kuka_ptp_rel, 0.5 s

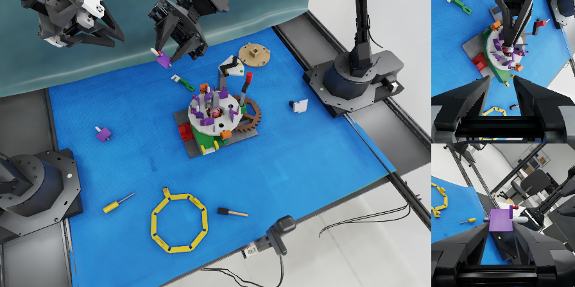R joints -34 30 -4 92 82 -162, 110 61 248, -75 66 -2, 45 54 71, 27. L joints 30 -29 25 -22 58 -26, 104 156 322, 2 -67 -75, -48 -66 58, 27. Camera -331 135 646, 42 -20 -89, -39 -92 2

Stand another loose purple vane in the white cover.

R: PTP_REL {A1 0.03, A2 -0.18, A3 -0.13, A4 -0.34, A5 0.02, A6 0.28}
R: GRIP(0.0)
L: PTP_REL {A1 -0.24, A2 2.72, A3 -0.02, A4 -1.69, A5 -2.72, A6 -6.65}
L: GRIP(25.8)
